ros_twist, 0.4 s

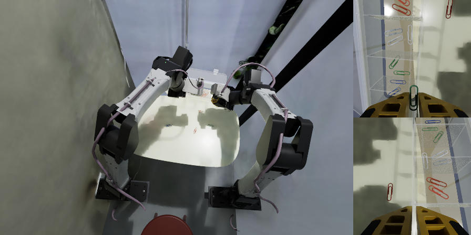R 403 -134 94, 23 70 -67, 97 -15 18, 2. L 415 14 139, 28 -22 -93, -95 8 -30, 7. Camera 8 16 817, 38 2 -92, 7 -100 1

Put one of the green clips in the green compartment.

right_twist: {linear: {x: 0.000, y: 0.000, z: 0.000}, angular: {x: 0.00, y: 0.00, z: 0.00}}
right_gripper: {position: 0.000}
left_twist: {linear: {x: 0.053, y: -0.006, z: -0.007}, angular: {x: -0.03, y: -0.10, z: -0.08}}
left_gripper: {position: 0.002}
